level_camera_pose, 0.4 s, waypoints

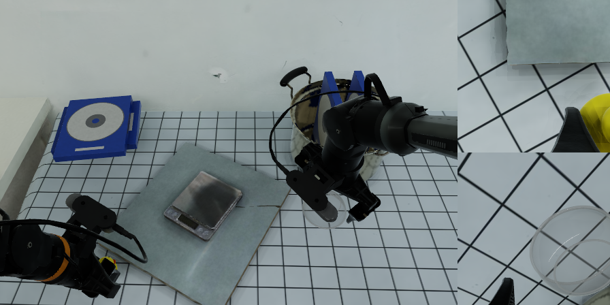R 164 547 379, 2 99 14, -61 -10 79, 100. L -225 568 255, 17 93 32, 85 3 -53, 37. Camera 620, -2 75 67, 100 3 0
R541637345502599514439490579100 L444642314517593532585503447037

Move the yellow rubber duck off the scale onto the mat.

R542637348503599516427491568100 L441646312514595529588502452032
